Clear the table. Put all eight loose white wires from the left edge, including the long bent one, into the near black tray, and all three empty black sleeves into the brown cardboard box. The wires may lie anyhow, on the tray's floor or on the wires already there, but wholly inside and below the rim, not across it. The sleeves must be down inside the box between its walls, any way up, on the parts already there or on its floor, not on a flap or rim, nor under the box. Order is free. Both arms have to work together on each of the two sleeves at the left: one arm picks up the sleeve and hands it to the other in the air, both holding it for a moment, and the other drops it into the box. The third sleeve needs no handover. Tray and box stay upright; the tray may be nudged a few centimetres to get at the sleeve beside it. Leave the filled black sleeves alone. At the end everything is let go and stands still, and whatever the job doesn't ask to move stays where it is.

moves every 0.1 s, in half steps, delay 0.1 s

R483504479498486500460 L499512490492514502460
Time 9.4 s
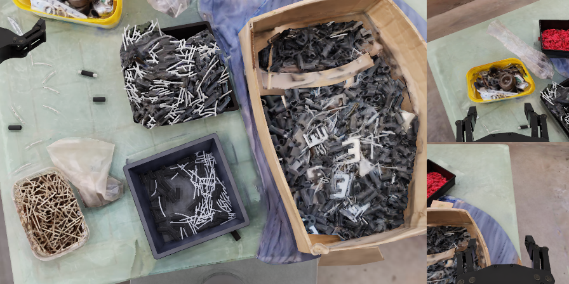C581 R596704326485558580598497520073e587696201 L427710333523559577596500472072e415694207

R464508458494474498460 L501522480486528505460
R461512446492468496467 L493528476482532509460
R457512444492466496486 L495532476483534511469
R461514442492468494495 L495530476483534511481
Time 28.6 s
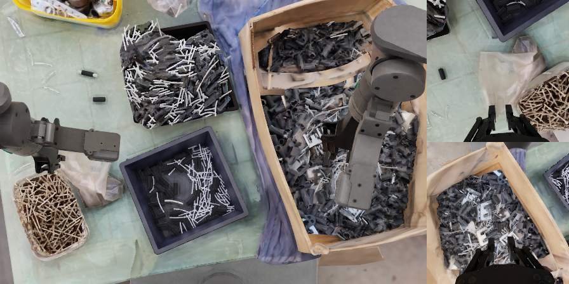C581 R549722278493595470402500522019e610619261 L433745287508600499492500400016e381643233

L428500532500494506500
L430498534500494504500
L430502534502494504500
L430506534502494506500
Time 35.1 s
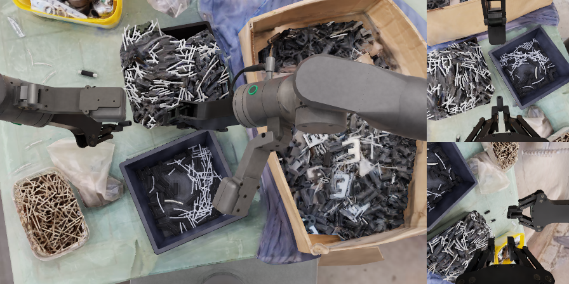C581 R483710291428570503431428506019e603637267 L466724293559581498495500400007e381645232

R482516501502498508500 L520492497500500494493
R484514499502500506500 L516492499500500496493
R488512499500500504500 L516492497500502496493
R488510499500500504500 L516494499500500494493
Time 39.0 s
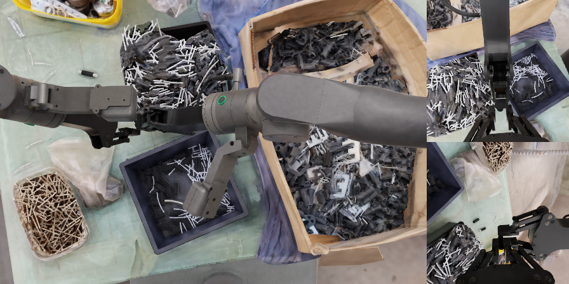C581 R473718290423564503436423503008e597644269 L472722292565576497495500400016e382646233

R564480503 L457544514501498510500
R568490503500502496492 L455550524501498520500
R570500502500504494492 L459552530499498524500
R570502500500504494492 L462552534499496526500
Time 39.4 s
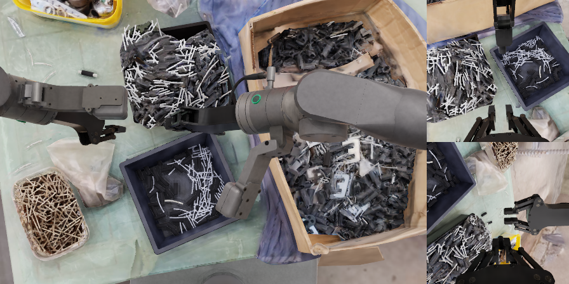C581 R486716290425566504435425504008e606641263 L463731296555583498496500400016e383648235

R572506500500504494492e548496460 L462552534501496526500
R572506502500504492492e546498456 L462552534501496524500
R570506500500506494492 L460552534499496524500
R568504501500506494492 L458554534499496524500
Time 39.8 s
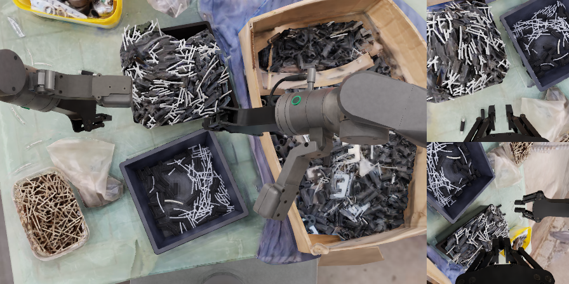C581 R501717291428569507431428506008e615639255 L455742303539592499498500400016e387652241

R570506498500504494492 L460552534499498526500
R570506502500504494492 L460552532499498526500
R570506502500504494492 L462552534499496524500
R570504502500504494492 L458552532499496524500
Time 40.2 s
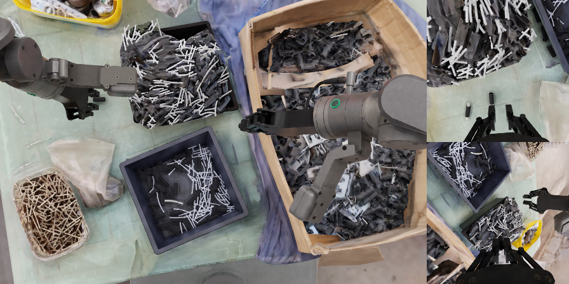C581 R515719290432572508428431509008e622636247 L447753309522598500500500400016e391656247

R570504502500506494492 L475530519499498516500
R570504502500506494492 L492510506
R570506500500504494492e526498451 L496500502
R570506502500504494492e522500453 L496500502
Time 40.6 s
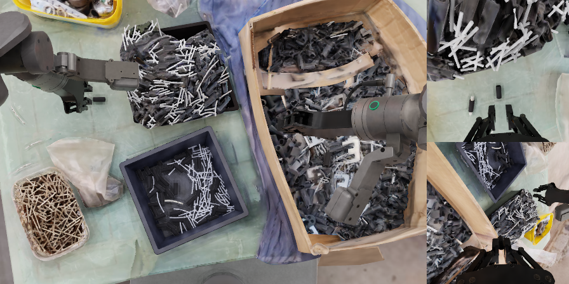C581 R529720290435575509425434511008e627634239 L444757311516599500501499400016e394658250

R566522503500506494492
R562534505500506494492 L496500500
R544552500498506494492
R530562498498506492492
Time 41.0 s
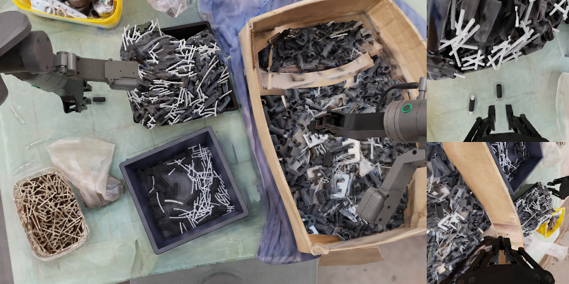C581 R540726291439578512423437514008e629635233 L444757312515599500501500400016e394658250

R514544495
R506538498
R504540502500502498492
R506544498498504496492
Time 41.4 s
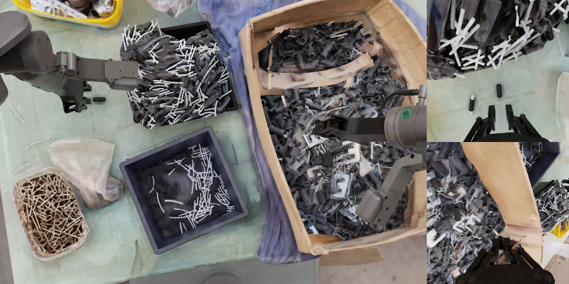C581 R542734291441580512422440515008e628637235 L444757312515599500501500400016e394658250

R504530498
R504524500
R504522500500500498492
R502522500
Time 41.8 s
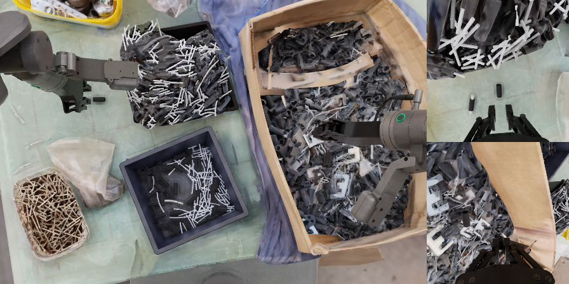C581 R543739290442581513421441517008e627639237 L444757312515599500501500400016e394658250

R502518500498502498492
R502516500
R502516500e498514498
R502516500500500498492e498514498
